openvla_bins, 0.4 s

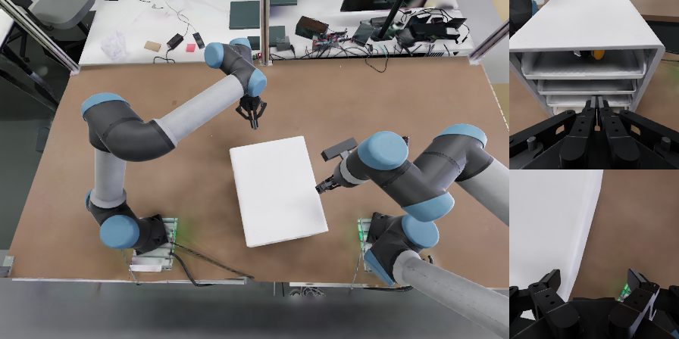R 250 45 695, 0 29 96, 91 -41 12, 85. L -1 -179 871, 18 94 27, -98 20 -2, 1. Camera 1033, -5 -32 -95

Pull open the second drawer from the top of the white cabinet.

128 128 128 128 128 128 255 122 204 151 128 128 128 0
